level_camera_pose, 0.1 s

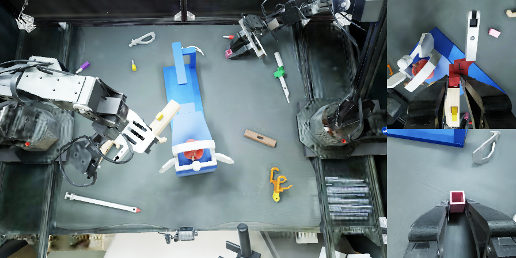R 136 798 487, -80 49 -34, -40 -2 92, 17. L -114 560 124, 17 98 -11, -78 20 59, 14. Camera 812, 1 97 25, 100 -1 0
R534699372420549466460498592017 L472640281517598489422520559014

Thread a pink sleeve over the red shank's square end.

R534697372420549466460498592000 L472639282518598494423518561000
